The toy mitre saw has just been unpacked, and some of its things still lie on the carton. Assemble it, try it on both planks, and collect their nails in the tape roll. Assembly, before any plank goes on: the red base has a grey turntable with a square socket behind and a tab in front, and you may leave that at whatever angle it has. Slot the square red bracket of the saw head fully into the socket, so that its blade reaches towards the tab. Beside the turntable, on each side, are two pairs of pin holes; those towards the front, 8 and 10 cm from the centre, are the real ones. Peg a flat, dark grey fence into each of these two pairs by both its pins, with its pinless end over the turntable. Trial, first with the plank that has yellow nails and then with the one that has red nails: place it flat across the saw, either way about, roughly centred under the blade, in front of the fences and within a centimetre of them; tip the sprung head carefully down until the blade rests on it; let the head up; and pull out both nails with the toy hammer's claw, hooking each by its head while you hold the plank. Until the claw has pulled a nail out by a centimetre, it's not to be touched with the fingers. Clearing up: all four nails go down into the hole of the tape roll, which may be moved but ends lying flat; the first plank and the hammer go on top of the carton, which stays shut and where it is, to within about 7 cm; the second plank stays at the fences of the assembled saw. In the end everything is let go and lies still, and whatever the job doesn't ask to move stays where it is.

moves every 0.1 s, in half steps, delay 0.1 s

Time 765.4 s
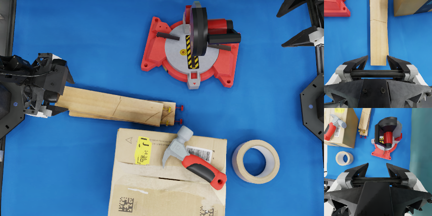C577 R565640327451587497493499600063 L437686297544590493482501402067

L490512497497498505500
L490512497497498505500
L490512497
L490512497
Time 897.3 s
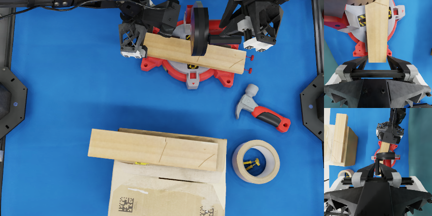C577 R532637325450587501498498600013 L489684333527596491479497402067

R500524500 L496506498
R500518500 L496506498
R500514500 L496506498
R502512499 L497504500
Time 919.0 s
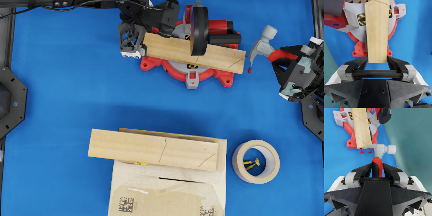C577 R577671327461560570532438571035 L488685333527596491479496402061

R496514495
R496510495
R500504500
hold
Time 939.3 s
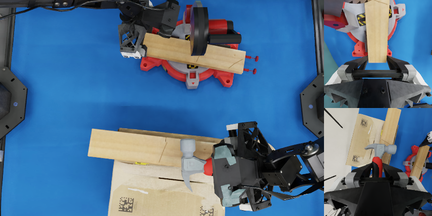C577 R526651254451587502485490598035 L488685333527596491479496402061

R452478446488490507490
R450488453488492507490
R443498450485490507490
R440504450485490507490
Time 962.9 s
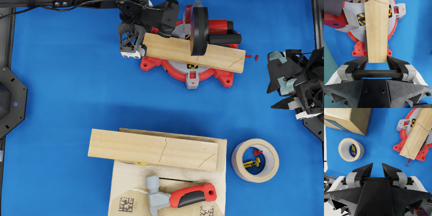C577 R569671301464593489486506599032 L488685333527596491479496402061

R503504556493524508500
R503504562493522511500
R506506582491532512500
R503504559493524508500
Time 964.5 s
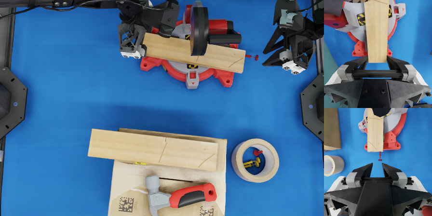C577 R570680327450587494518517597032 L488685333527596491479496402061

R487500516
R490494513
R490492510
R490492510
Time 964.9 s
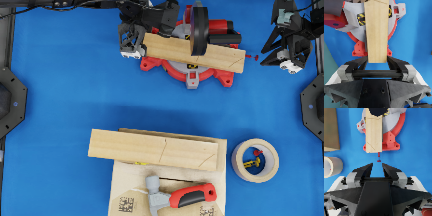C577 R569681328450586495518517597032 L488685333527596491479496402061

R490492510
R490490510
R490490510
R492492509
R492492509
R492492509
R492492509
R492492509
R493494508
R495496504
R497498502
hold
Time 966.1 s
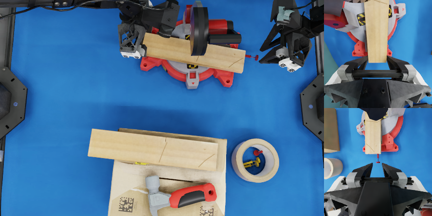C577 R568680329449586495519517597032 L488685333527596491479496402061

hold
R497504500
R493508498
R492512496
R492516493
R494516492
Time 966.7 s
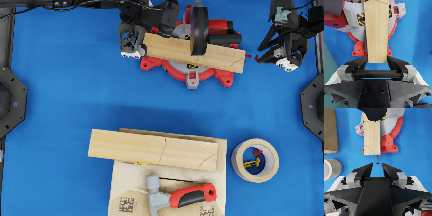C577 R567681330448585496519516597032 L488685333527596491479496402061

R494516492
R495518491
R494518489
R499514488
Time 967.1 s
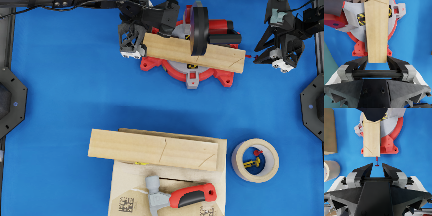C577 R565684330448585496519516597032 L488685333527596491479496402061

R504510489
R504508489
R504506489
R505506491
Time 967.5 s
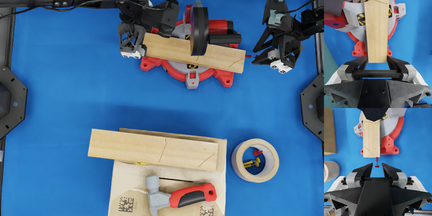C577 R565684330448585496519516597032 L488685333527596491479496402061

R504506489
R505506491
R505506491
R504506489
R505506491
R505506491
R505506491
R505506491
R507508487
R508508484497500500500
R506506485
R503502490
R501500494
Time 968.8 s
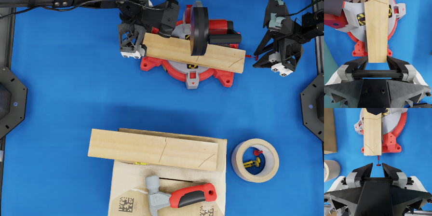C577 R566685328448586495519517597032 L488685333527596491479496402061

R499500496
R498498501
R497494505
R497494505
R497496505
R498496504503502500468
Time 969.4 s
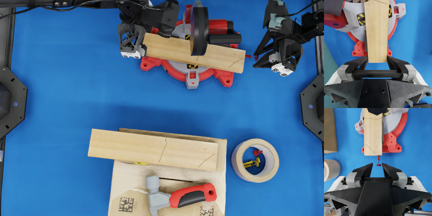C577 R566685328449586495518517597032 L488685333527596491479496402061

R497496505503502500468
R498496504500502500482
R497496502500500500488
R497496502500500500488
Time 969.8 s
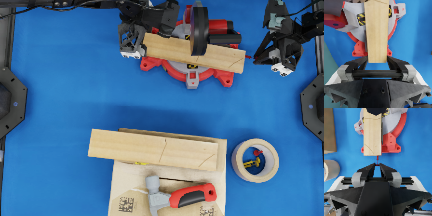C577 R566685328449586495519516597013 L488685333527596491479496402061

R498496501500500500488
R497496502
R497496502
R497496502
hold
R497496502
R497496502
R497496502
R497496502
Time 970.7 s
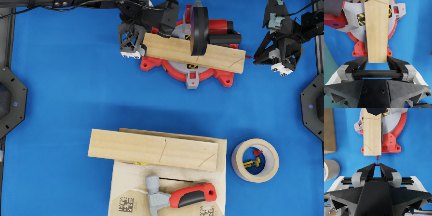C577 R566685328449586495519516597013 L488685333527596491479496402061

R497496502
R497496502
R497496502
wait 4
R503498498
R511500494
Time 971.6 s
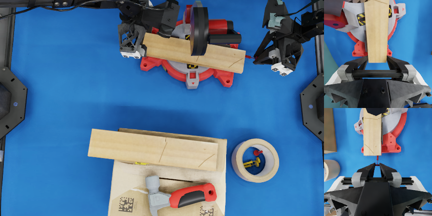C577 R566685328449586495518516597013 L488685333526596491479496402060

R518502491
R523506490
R528508491
R534508491
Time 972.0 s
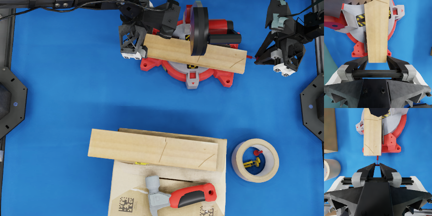C577 R567684327447585496518516597013 L489685332527596490480496402060

R543510489 L497500505
R551512488 L495500507
R559512481497500492490 L490502510
R558508477497498492490 L490502510
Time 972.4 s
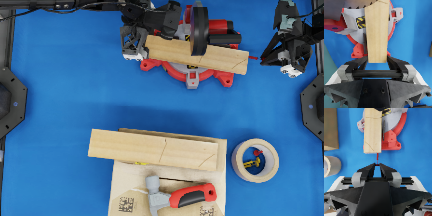C577 R573683327448585496518515597013 L488685332527596490479496402061

R543486454499484488490 L497500505
R532472431499470483490 L498500504
R519466417502462480490 L499500506
R509470414502458480490 L499500506
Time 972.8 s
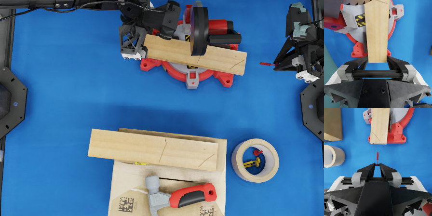C577 R578678318455589491506513599013 L488685332526596490479496402061

R504480441504470486490 L499500506
R496484447506470488490 L499500506
R487482441507468489490 L499500506
R486486450505472491490 L499500506
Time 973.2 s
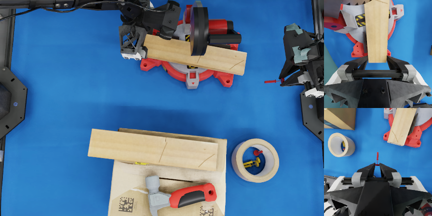C577 R577674306464592486488510599013 L488685332526596490479496402061

R485486446507470489490 L498500504
R481484441509468488490
R482488448508470491490 L499500506
R482490448508470491490
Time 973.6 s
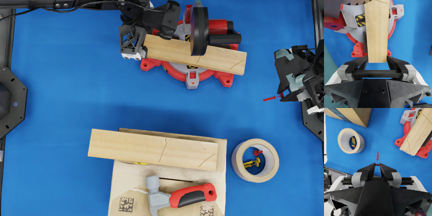C577 R574671296472595484469507595013 L488685332526596490479496402061

R480490445510470490490
R482490451508474491490
R482492445510472490490
R480492442511470489490
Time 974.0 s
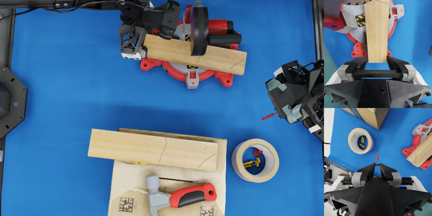C577 R571669287480597486456504590013 L488685332526596490479496402061

R482494448510472490490
R480498445511472491490
R476502440513470490490
R481504446511474491490
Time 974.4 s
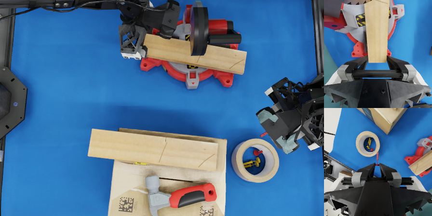C577 R567668276488599489440502580013 L488685332527596490479496402061

R482510451512476493490
R483514460512480493490
R485514458511480494490
R487514464509484493490
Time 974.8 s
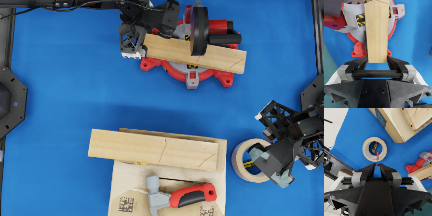C577 R565669268494600494430500571013 L488685332527596490479496402061

R490510477506488495490
R493514488505492496490
R495518494504496499490
R494518492503496500490
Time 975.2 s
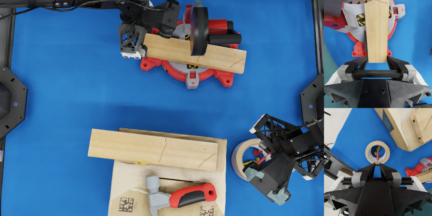C577 R564671264497600497426500567013 L488685333527596490479496402061

R494518492503496500490
R495518494
R496518495503496498490
R496516495
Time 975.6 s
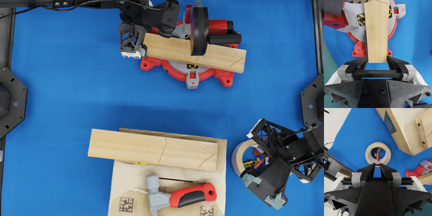C577 R563674263497600498425500566013 L488685333527596490480496402061

R496510498 L502500496
R497506500 L502498496
R496502501
R496502501
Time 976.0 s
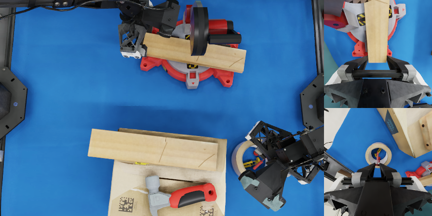C577 R563675263498600498425500566013 L488685333527596491480496402060

R496502501
R498504501
R497504502
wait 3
R494516499 L500500497500500500514
R490530497 L500500497500500500508
R493540498 L500498497500500500506
R501544502
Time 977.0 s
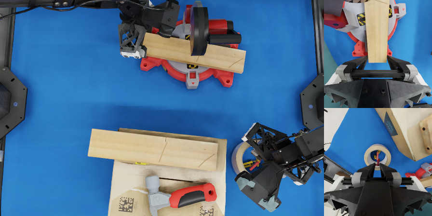C577 R561678262497600498425499566013 L488685333526596491479496402067

R505546503 L498492497
R509550505 L498484497
R512544506 L494472499
R511532504 L493458501
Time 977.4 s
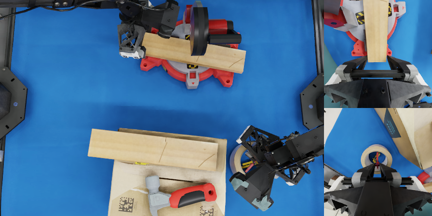C577 R560685262497600498425499566013 L487685333525596490479495402067

R511518504 L492442503
R511512504 L492434506
R511508504 L493426511
R511506504 L497422510501498494500
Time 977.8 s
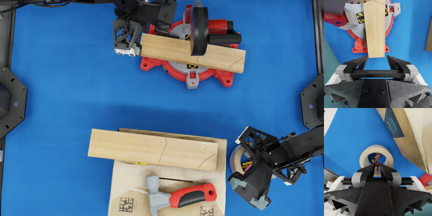C577 R560687262497600498425499566013 L484678332523597489479494402067

R511506504 L502426509502498493500
R511506504500498497514 L503436510502500493500
R511504504502498499508 L505444509502500493500
R511506504502500499505 L505448509502498493500
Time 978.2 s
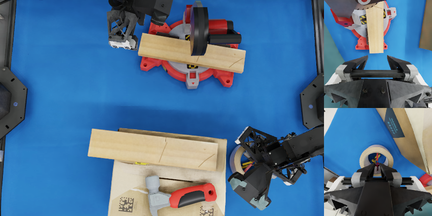C577 R560687262497600498424499565021 L483670332524596488478494403067

R511506504 L506454508503498495500
R509506505 L507458509503498495500
R509506505 L506460508502498493500
R509504505 L508458507502498493500
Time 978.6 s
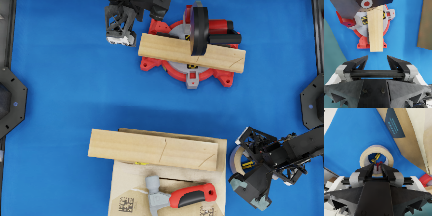C577 R560687262496600498424499565020 L482666333523597489478494403067

R509504505 L506458508502498493500
R511506504 L508464507502498493500
R511506504 L509470508502498493500
R512506506 L509474508502498493500
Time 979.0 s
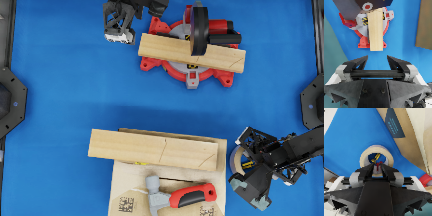C577 R560687262496600498424499565020 L482664333524597489478494403067

R509504505 L509476508502498493500
R509504505 L509476508502498493500
R509504505 L511476507502498493500
R509504505 L511476507502498493500
R509504505 L508476507502498493500
R509504505 L508476507502498493500
R505502503 L508476507502498493500
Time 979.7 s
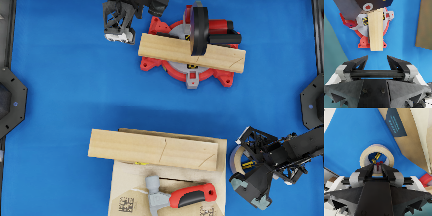C577 R561687262497600498424499565020 L482663333524596489478494403067

L508478507502498493500
L508478507502498493500
L509482505
L508484504
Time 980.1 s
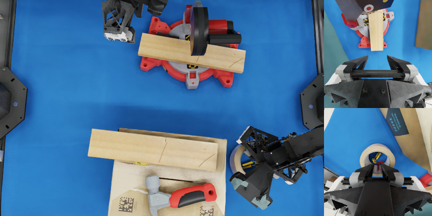C577 R562688262497600499424499565020 L482663333524596489479494402067

L508484504
L508486504
L508486504
L508486504
L508486504
L508486504
L505488503
L504492502
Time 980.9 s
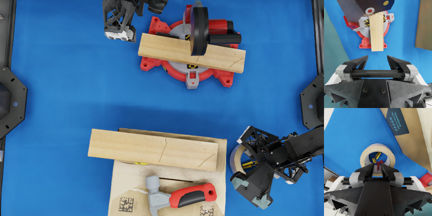C577 R562688262497600499424499565020 L483661333526596490479495402067

L501496502
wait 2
R499478498
R500456500
R496440498
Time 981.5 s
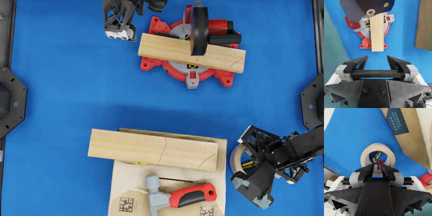C577 R563685263498600499424499565020 L483661334526596490479495402067

R493436495
R495438497498500501540
R495438497498500501540
R492438496498500501534
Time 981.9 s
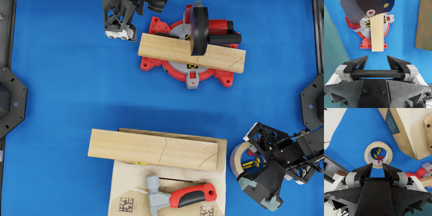C577 R563675263498600499424499565052 L483661334527596490479495402067

R492438496498500501515
R492440496498500501506
R492440499
R492440499
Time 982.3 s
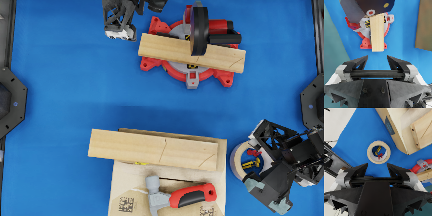C577 R563665262498600499424500565067 L483661334527596490479495402067

R492440499
R492458499
R492478499
R492490499
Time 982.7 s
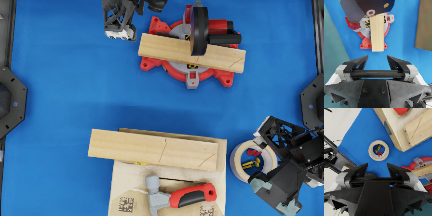C577 R563659262498600499424500565067 L483661334527596490479495402067

R492492496
R492492499
R490492497
R490492497
R493492498
R493492498
R493492498
R490494497
R490494497
R493494498
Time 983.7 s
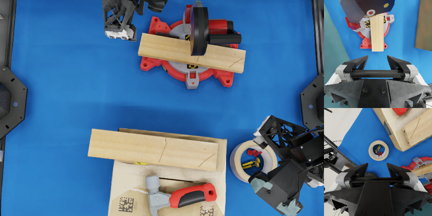C577 R563658262498600498424500565067 L483661334527596490479495402067

R493496498
R494496499
R494496499
R494496499
R494496499
R494496499
R494496499
R495496497
R496498498
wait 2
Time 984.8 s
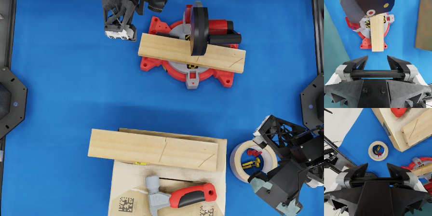C577 R562658262497600498424499565067 L483661334527596490479495402067

hold
hold
hold
hold
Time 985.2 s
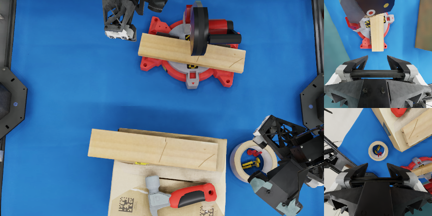C577 R562658262497600498424499565067 L483661334527596490479495402067

hold
hold
hold
hold
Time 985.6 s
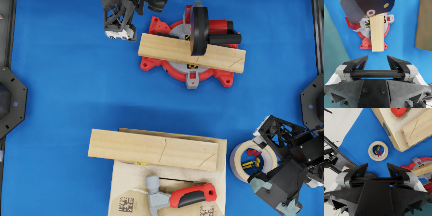C577 R562658262498600498424499565067 L483661334527596490479495402067

hold
hold
hold
hold
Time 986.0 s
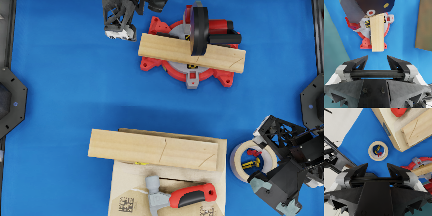C577 R562658262498600498424499565067 L483661334527596490479495402067

done
